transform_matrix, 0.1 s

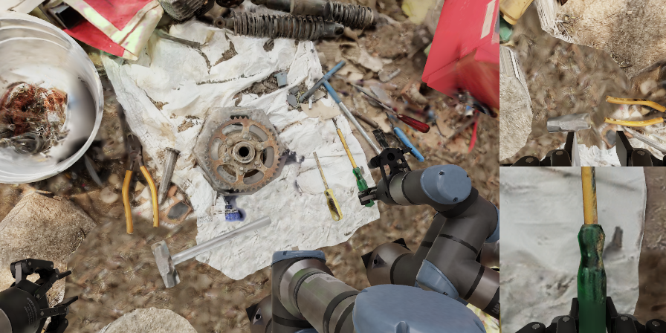R 228 -175 25, -2 0 -100, 0 -100 0, 26. L 306 531 249, 0 -26 -96, 100 -8 2, 42. Camera 365 302 899, 5 -22 -98, -34 -92 19
right matrix: 1.000 -0.005 -0.023 0.228 -0.005 -1.000 -0.005 -0.175 -0.023 0.005 -1.000 0.025; gripper: 0.026
left matrix: 0.086 0.996 -0.002 0.306 0.961 -0.084 -0.263 0.531 -0.263 0.021 -0.965 0.249; gripper: 0.042

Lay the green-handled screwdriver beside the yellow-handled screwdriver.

right matrix: 1.000 -0.007 -0.022 0.228 -0.007 -1.000 -0.003 -0.175 -0.022 0.003 -1.000 0.024; gripper: 0.000
left matrix: 0.087 0.996 -0.002 0.306 0.961 -0.084 -0.265 0.531 -0.264 0.021 -0.964 0.249
